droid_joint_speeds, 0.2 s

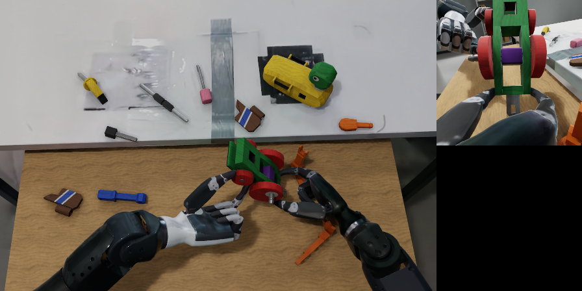R joints -21 -30 34 15 25 3 8, 448 -123 6, 4 98 -20, 99 -7 -15, 52, tips 0 96 172, 1 164 187, -13 98 116, -31 103 119, -51 105 116. L joints -27 23 -37 -9 -151 2 49, 430 -42 99, 86 -49 15, -18 -56 -81, 39, tips 36 88 175, 37 144 185, 37 94 119, 53 96 115, 70 102 111. Camera 126 -17 905, 42 2 -91, 4 -100 0

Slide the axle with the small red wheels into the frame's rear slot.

[0.01, 0.00, -0.01, -0.03, -0.01, 0.03, -0.03, 0.98, 0.000, 0.000, 0.000, 0.000, 0.000, 0.000, 0.000, 0.000, 0.000, 0.000, 0.000, 0.000, 0.000, 0.000, 0.000, 0.08, 0.04, -0.01, -0.12, 0.01, -0.03, 0.00, 0.49, 0.000, 0.000, 0.000, 0.000, 0.005, 0.000, 0.000, 0.000, 0.000, 0.000, 0.000, 0.000, 0.000, 0.000, 0.000]
